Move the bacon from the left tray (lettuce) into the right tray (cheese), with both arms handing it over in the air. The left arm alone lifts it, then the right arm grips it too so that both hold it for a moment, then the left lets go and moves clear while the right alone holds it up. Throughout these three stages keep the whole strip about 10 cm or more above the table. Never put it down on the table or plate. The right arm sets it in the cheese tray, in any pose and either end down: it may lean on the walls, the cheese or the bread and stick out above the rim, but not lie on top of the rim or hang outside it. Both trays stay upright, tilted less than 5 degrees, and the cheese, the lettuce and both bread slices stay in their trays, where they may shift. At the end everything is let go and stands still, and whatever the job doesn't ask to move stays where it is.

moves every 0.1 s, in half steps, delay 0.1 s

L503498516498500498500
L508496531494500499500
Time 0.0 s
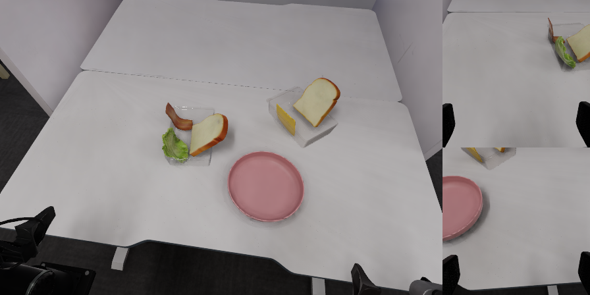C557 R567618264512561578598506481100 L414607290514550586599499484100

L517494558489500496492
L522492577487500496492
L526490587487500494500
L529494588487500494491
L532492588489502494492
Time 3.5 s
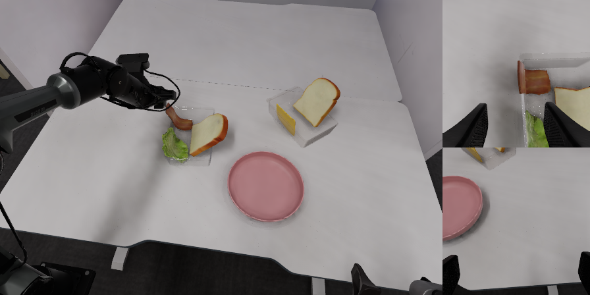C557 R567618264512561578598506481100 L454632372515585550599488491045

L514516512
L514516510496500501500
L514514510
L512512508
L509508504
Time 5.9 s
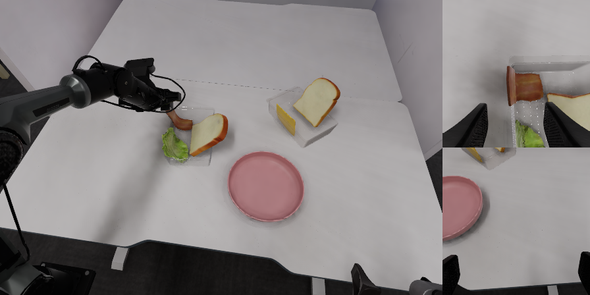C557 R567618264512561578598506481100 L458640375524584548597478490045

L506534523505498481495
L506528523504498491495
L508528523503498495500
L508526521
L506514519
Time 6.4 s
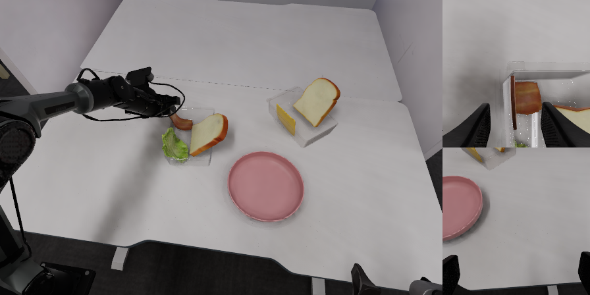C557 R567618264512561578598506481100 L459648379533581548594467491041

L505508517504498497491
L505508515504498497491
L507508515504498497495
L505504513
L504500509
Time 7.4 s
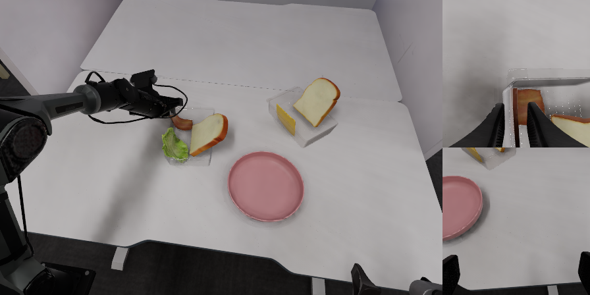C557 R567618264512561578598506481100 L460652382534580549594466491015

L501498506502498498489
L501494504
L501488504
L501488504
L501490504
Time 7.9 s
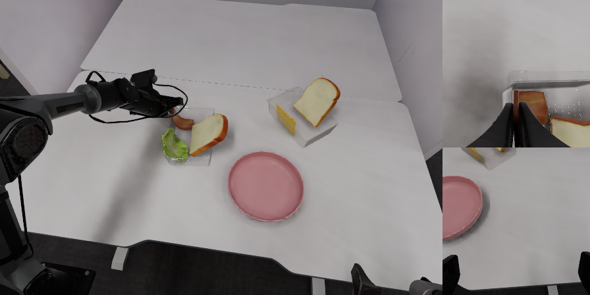C557 R567618264512561578598506481100 L460652382534580549594466491003

L500492502
L500492502
L500492502
L500492502
L500492502
L500492502
L500492502
L500492502
L500494502
L500494502
L500494502
L500494500
L500494500
L500494502
L500494500
L500494500
L500494500
L500494502
L500494502
L500494500
L500494500
L500496500
L500496500
R495500505498496498500 L500492502503500504497
R491500508496492499500 L500490502501500506497
R479498518491482496500 L503482504503500514497
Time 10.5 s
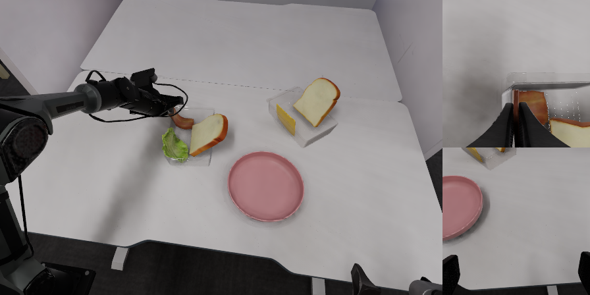C557 R567619264512562578598505481100 L460651382533580549594466492003

R471496530489474496500 L507474505504500522497
R463492539489466494500 L507458505503500530497
R459488544489464494500 L505442507503500538497
R456486547489462496500 L499424504501504518497
R456484549489462496500 L494412499497510496497
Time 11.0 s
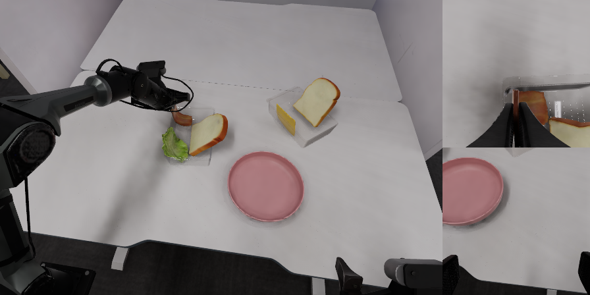C557 R561619269499569572600501501100 L462645383519585549598484490003

R472486536496476499500 L495438497496510489497
R473486540496474499492 L499450494494512477497
R468486547494470499492 L504458491492516469497
R460484558494464501493 L514456487491520461497
R457482565496462501500 L518452487490520459497
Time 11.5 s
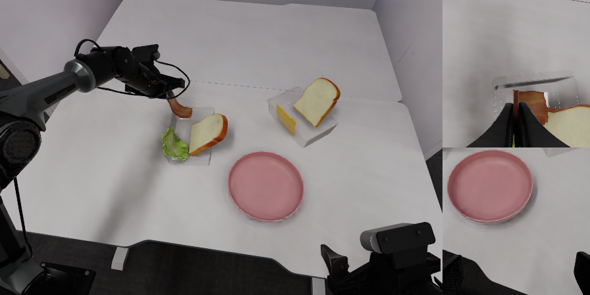C557 R554617277484574565597501522092 L462634382533584543594472483003

R457482573498460502495 L526454485490520457497
R458484579501462504500 L531458480490520457497
R461486585503462506495 L538462477490520459497
R465486588503464508500 L544470476489520461497
R476488569505474505500 L535480481491516471497
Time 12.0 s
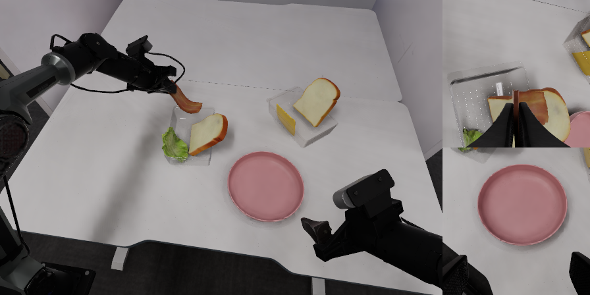C557 R545615292465576555587505549084 L468626379560573531580445475003

R479492571507478505500 L541488480489516474497
R480496577507478507500 L550492474489516474497
R481496575507478507500 L550492474489516476497
R484496576507478507493 L559494469489516476497
R486500578507480507493 L573496464491518475497
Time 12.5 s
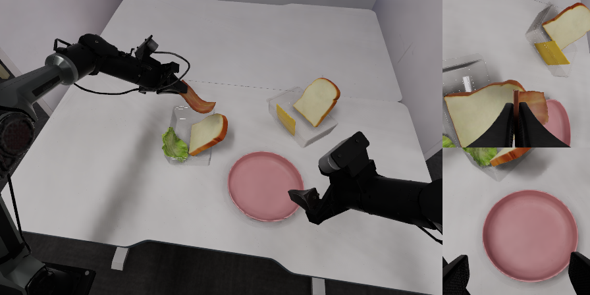C557 R540615306452573549577507564082 L476623375575563520566431472003

R486502580509480506500 L582496458491520475497
R488504579512482508500 L585500456492518477497
R488506579514484508500 L585504456490518479497
R490508579514484508500 L583506456490516481497
R494504556509490504500 L557508469493512485497
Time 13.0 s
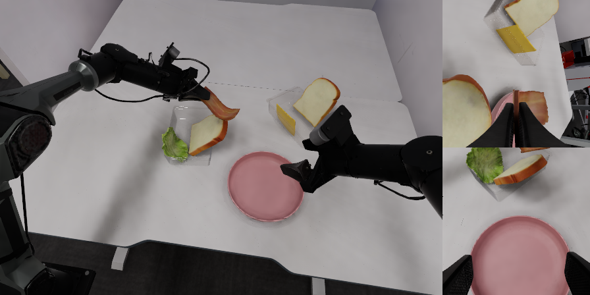C557 R537617321442567546567507574077 L492622367585553508552421469003

R497504549509492504494 L550506474496508489497
R496506545509492504494 L546506475496508489497
R497508547509492504500 L546508475496506491497
R498508543507494505500 L543510478496506491497
R501506536507494505500 L536510483497504492497
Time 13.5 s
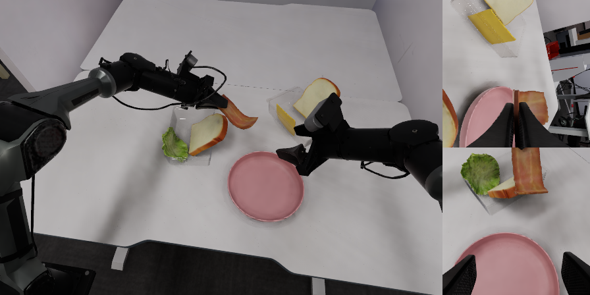C557 R535619331437563546561504579071 L503623361588547501545417467003

R501504528505496503500 L526512489495502495497
R500502522505496503500 L521510494
R499502518503496504500 L519508494
R499502518503496504500 L520506496497500496497
R499502518503496504500 L520506496
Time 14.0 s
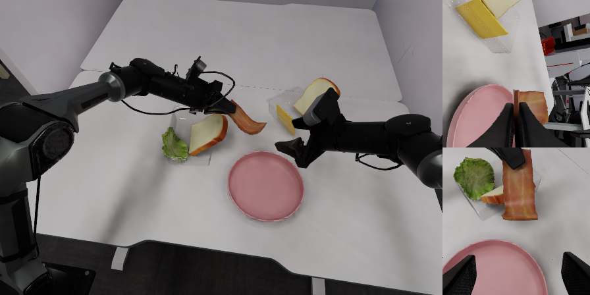C557 R535620336436561546560502580071 L507624359589545498542415468003

R497502517503496506500 L520506496
R498500511 L514504497
R497500505 L510502500
L507502503
L505502503
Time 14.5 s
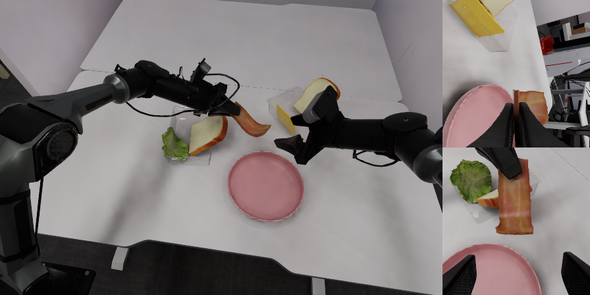C557 R535620339435560547559501581071 L510625357589545498542415468003

L503502504
L503502504
L505502503
L505502503
L503502504
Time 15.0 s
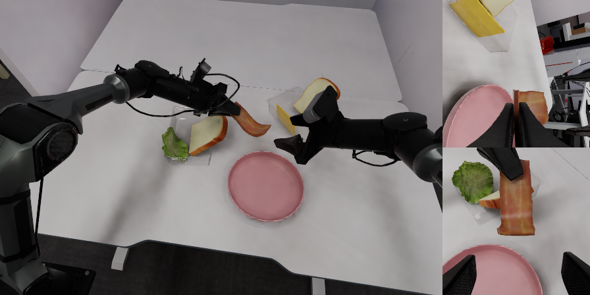C557 R535620339434559546558502581071 L510625357589545498542415468003

L503502504
L503502504
L503502504
L505502503
L505502503
L503502504
hold
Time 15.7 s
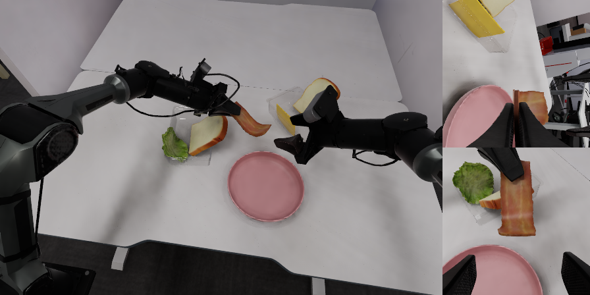C557 R535620339434559546558502581071 L510625358590545498542415468003

hold
hold
hold
hold
hold
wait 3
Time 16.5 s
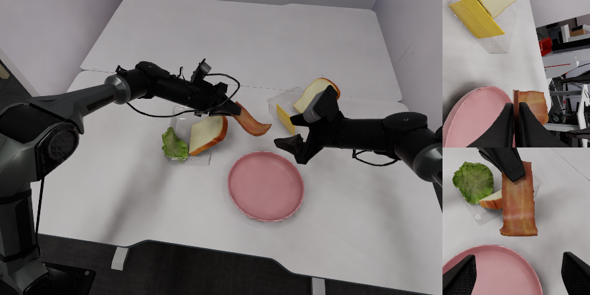C557 R535620339434559546558502581071 L510625358590544498541414469003

R491506508
R482512513498500498500
R470524524
R461530530497500496500
R466526527
R472524524
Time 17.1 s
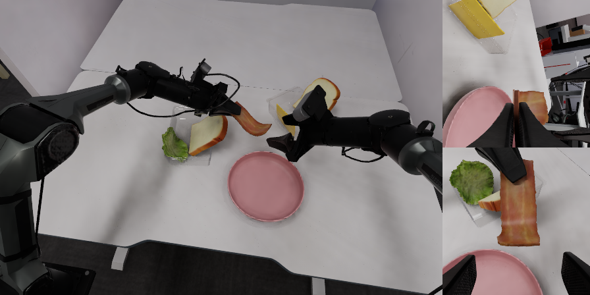C557 R531624342433560544557503582071 L510625358590544498541414469003

R475520521498504498500
R477518518
R479514516
R482512513
R488508510
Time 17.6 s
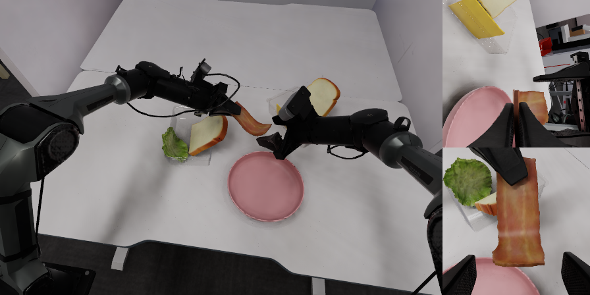C557 R526628345434561544557503582071 L510625358590544498541414469003

R490506510500502500489
R488508510500502500489
R486508511500502500495
R489506508
R493504505
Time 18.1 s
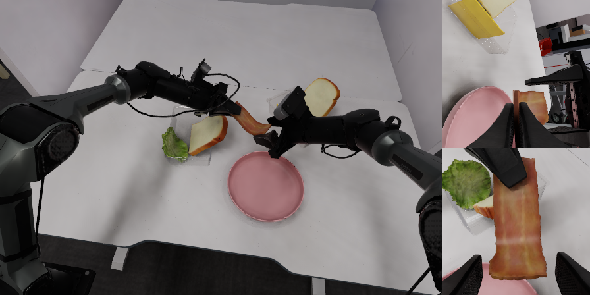C557 R524630347434561544558505581061 L510625358590544498541414469003

R495502505
R496500503
R496500503502500498485
R494502503502500498485
R494502503502500498477
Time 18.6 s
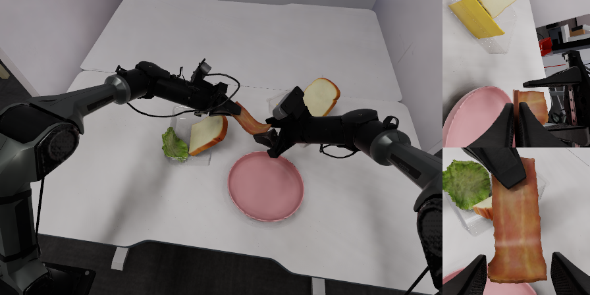C557 R524630347434561544558505581050 L510625358590544498541414469003

R496502503502500498483
R496502503502500498484
R494502503502500498485
R497502505
R496502503
R496502503
R496502503
R496502503
R496502503
R496502503
R496502503
R496502503
R496502501
hold
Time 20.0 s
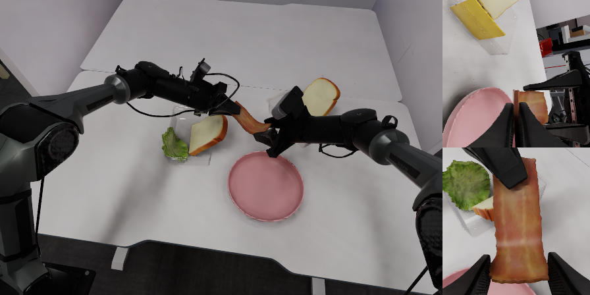C557 R523630348434561544558505581046 L510625358590544499541415469003

L503500495
L503500495
L503500495
L503500495
L503500495
L503500495
L503500495
L502500498
L502500498
L504500497
L502500498
L501500496
L503500495
L504500497
L501500496500502498519
L501500496500502498519
L501500496500502498531
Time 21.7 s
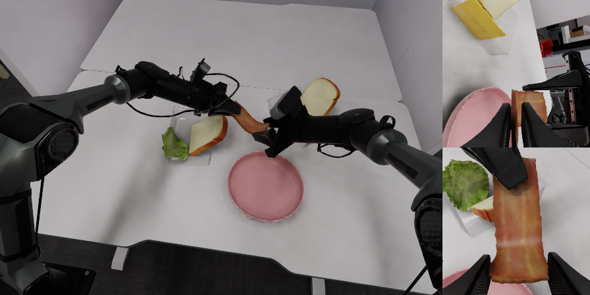C557 R523631348434561544558503582046 L510625358590544498541414469014

R508496501 L493500505500500500520
R508498501 L481496510502498500509
R506498501 L472492511
R506498501 L447480510
R506498501 L426464508
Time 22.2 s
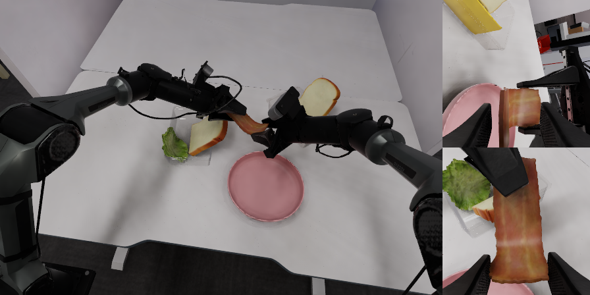C557 R522631348434561544557503582046 L511625356590543496540414469039

R515496505498502500490 L412452506509496504500
R522494510498504498490 L407450501512494510500
R522494510 L420458498512496510500
R540490521495508495490 L423458492512494512500
R559486532492512491490 L422458486513494514500
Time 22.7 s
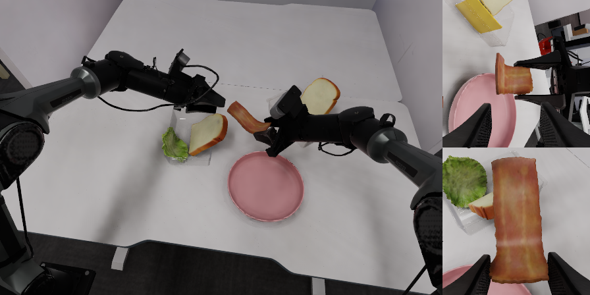C557 R524631349436563544558502581046 L497616355589546500543417466039

R561486531492512489490 L430462486512494512500
R567490534490514488490 L436462485510496512500
R572492538487516486490 L438462485510494512500
R581492542487518486490 L438462481510494512500
R560494528490514490490 L451474489508494509500
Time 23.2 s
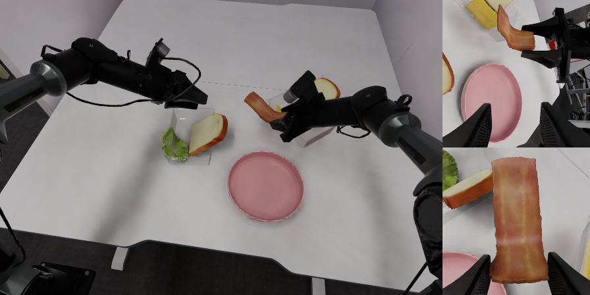C557 R536629357446570546565500576046 L487607349585552505550423460039

R562496527490514490490 L460482495505496505500
R567496532489516486490 L467488500503496504500
R581496540487518484490 L467488498503496504500
R564496529492516489490 L472492501503494504500
R564500527490516488490 L476496504503496504500
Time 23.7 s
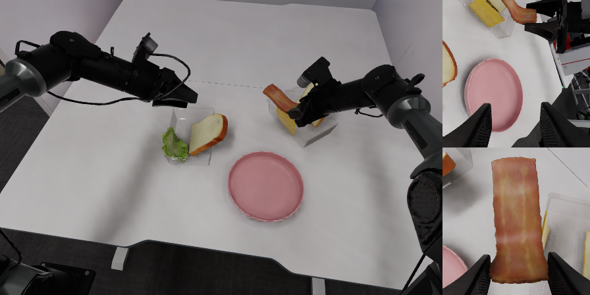C557 R549629364457578545571498570046 L483602346584554506552425459039

R566504528489518484490 L481500508
R571502534489520484490 L481500510
R559502524492518487490 L482500512
R550504519492516487490 L482498512
R544506516492516487490 L482498512
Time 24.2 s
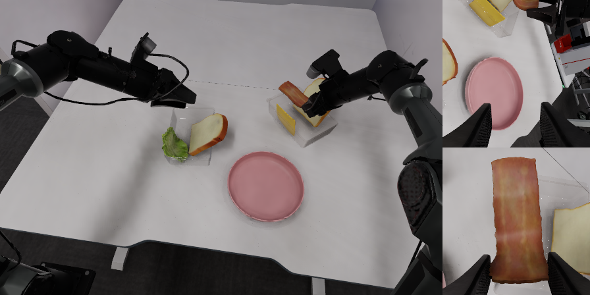C557 R559630370470585543577495564046 L482602346584555506552425459039

R541506515492516487490 L482498512
R535504512492514489490 L482498512
R530502511494512491490 L482498512
R521500506497510494490 L485498509
R517502505497508496490 L489498508
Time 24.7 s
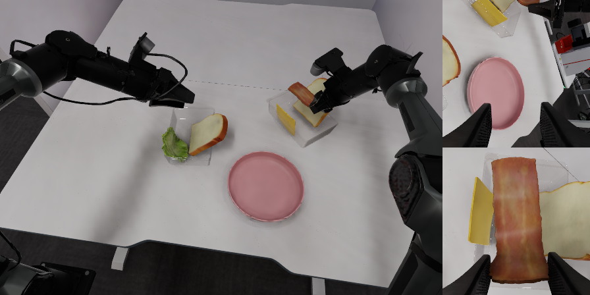C557 R566633373480589540581492558046 L481602346583555507553425459039

R513504506497508496490 L489498508
R513506506497508496490 L489498506
R513508506499508494490 L489498506
R509502504499506496490 L489498506
R507496503 L489498506
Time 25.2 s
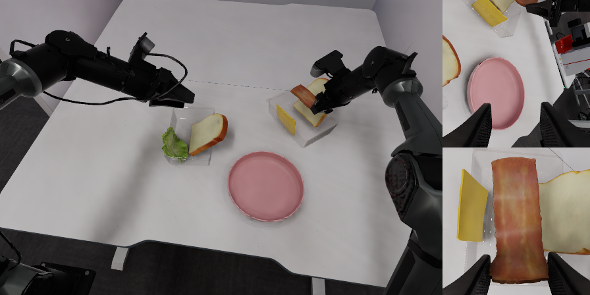C557 R568635373484591539582491556046 L481602346583555507553425459039

R505492503 L489498508
R505492503 L493498505
R505492503 L496498503
R505490505 L496498503
R505492503 L496498503
R505492503 L496498503
R505492503 L496498503
R505492503
R505492503
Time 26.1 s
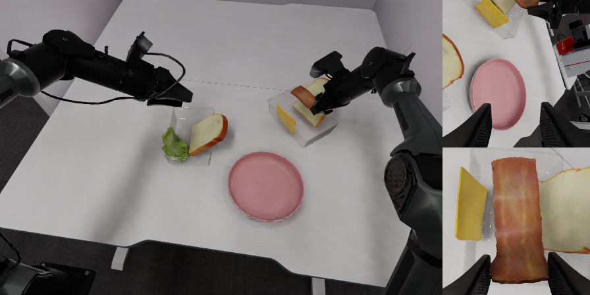C557 R568636373484591538583491556046 L480602347583555508553426460039

R505492503
R505492503
R505492503
R503492504
R503492504
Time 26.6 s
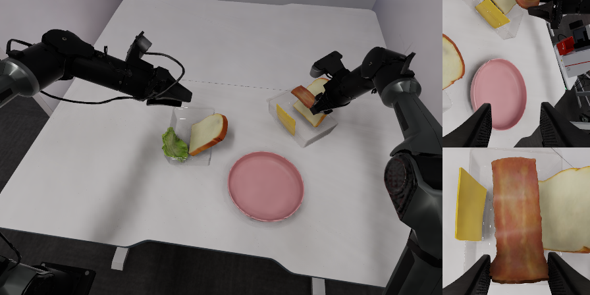C557 R568636373484591538583491555046 L480602347583555508553426459039

R503492504
R503492504
R503492504
R502494502
R502494502
R502494502
R502494502
R502494502
R502494502
R498514500496502501490
R492534499490502500490
R489562498480504500490
R487582494472504501490
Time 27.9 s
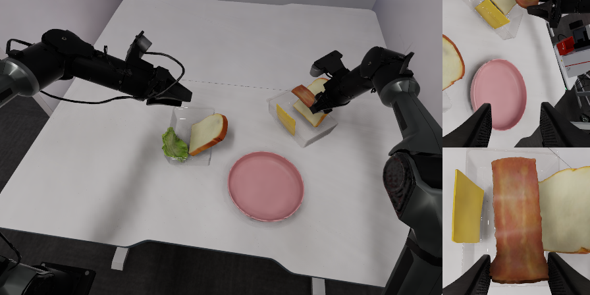C557 R568637374485591538584491554046 L480602347583555508553426459039

R488584490470504502490
R492560487478504500490
R496548489484502499490
R497542492490502500490
R497540494490500500490
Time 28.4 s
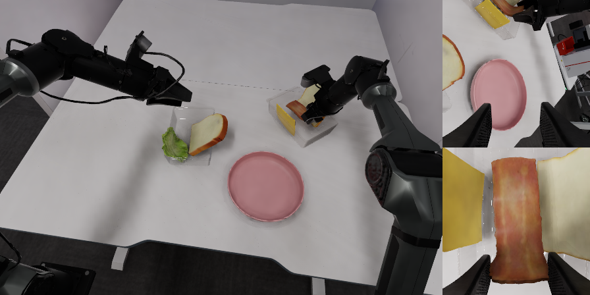C557 R567649373486596525586498552046 L480602347583555508553426459039

R495538495490500502490
R495534495492500501490
R495530493492500501490
R497522492
R497522494
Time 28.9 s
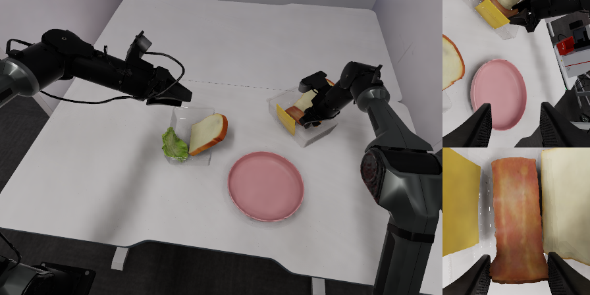C557 R567655373486597522586500551046 L480602347583555508553426459039

R497524494
R497526494
R497524494
R497522494
R497518494
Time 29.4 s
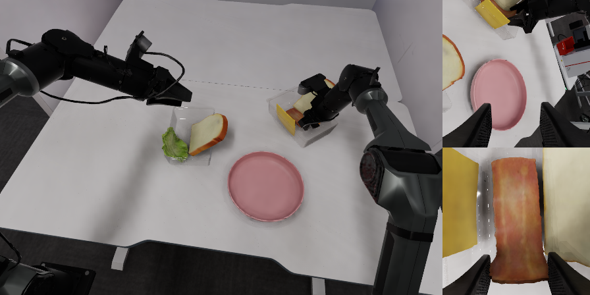C557 R567657373486597522586501551046 L480602347583555508553426459039

R497516494
R497514494
R497514494
R497512494
R497510494
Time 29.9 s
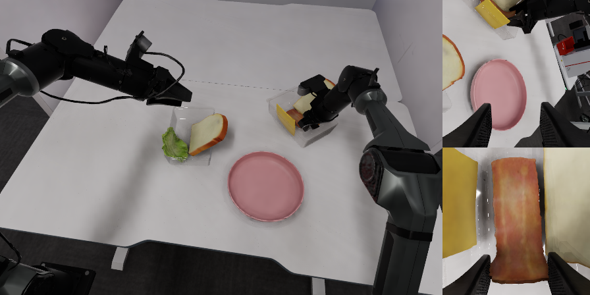C557 R567657373486597521586501551046 L480602347583555508553426459039

R497510494
R497508496
R497508496
R497508496
R497508496
R497508496
R497508496
R497506496
R498504498
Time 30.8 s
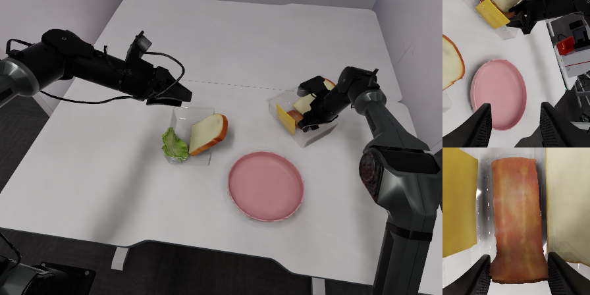C557 R567658373486597521586501551046 L480602347583555508553426459039

R498504498
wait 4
R498502498500500500514
R498500500500500500510
R500498500500500500505
hold
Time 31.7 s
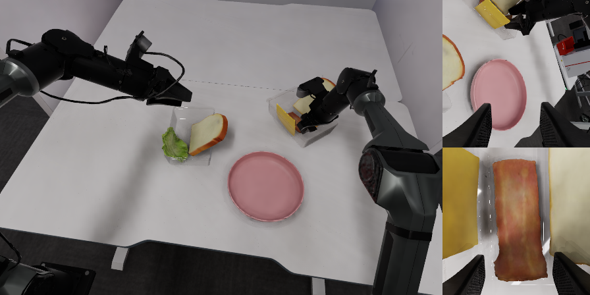C557 R566659372486597520586501551056 L480602347583555508553426459039

hold
R500496500
R500484500
R502472500
R501440496512500500500
R501410492522500500500
R501384486536500499500
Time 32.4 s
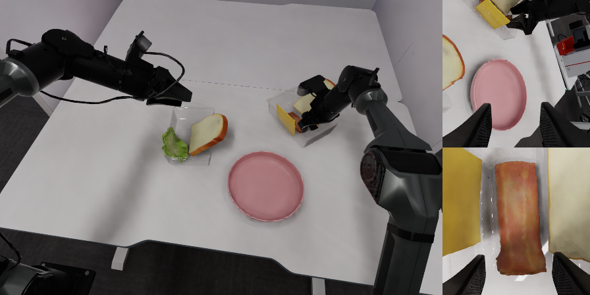C557 R566655372487597522586500551056 L480602347583555508553426459039

R501370486549500499500
R502376477553500500500
R503384471551500501500
R505410473541500501500
R508430476531500500500
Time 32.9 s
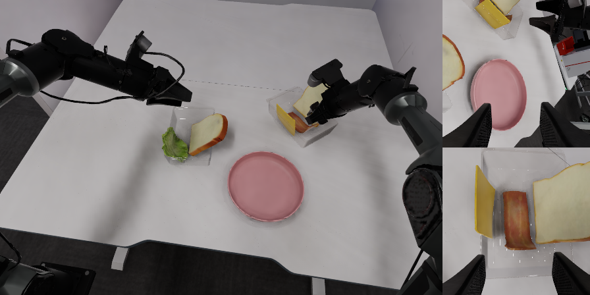C557 R565633366486586549585485550056 L480602347583555508553426459039

R508458486518502501500
R507476495508502501500
R508484501
R508486501
R508486501
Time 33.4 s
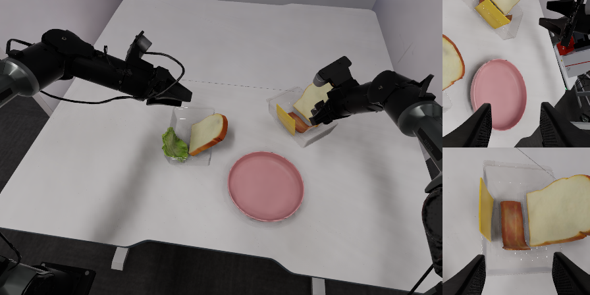C557 R565627364486581557585481548056 L480602347583555508553426459039

R508486501
R508486501
R508486501
R506488501
R502490500
R500494500
R500496500
hold
